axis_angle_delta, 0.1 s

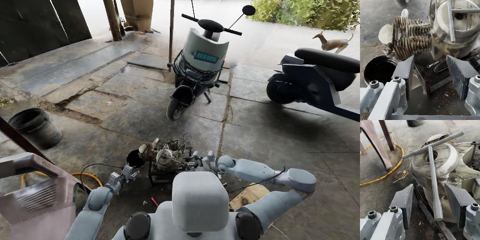R 414 16 519, 33 83 -44, 90 -42 -11, 40. L 349 326 538, 76 -34 -55, -45 -89 -7, 39. Camera -104 64 1456, 70 -2 -71, -2 -100 1

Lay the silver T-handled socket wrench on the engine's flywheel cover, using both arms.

done
